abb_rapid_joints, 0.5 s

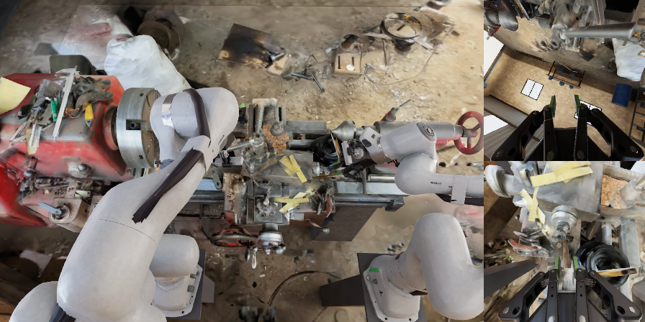R joints 87 -60 -96 -158 -60 147 -53, 372 -215 113, 4 53 -85, 99 12 12, 31. L joints 1 -42 -17 -140 146 202 -2, 400 172 441, 82 -30 -49, 8 91 -41, 44. Camera -117 126 1129, 45 3 -89, 3 -100 -2
T_ROB_R: MoveAbsJ [87.1,-60.3,-95.7,-157.9,-60.3,146.7,-52.6], vmax, fine, tool0;
T_ROB_R: g_MoveTo 30.7;
T_ROB_L: MoveAbsJ [0.7,-42.3,-16.9,-140.4,146.3,201.6,-1.7], vmax, fine, tool0;
T_ROB_L: g_MoveTo 44.2;

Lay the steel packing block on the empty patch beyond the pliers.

T_ROB_R: MoveAbsJ [82.6,-62.2,-92.6,-160.2,-59.0,144.4,-53.6], vmax, fine, tool0;
T_ROB_R: g_MoveTo 30.5;
T_ROB_L: g_MoveTo 43.5;
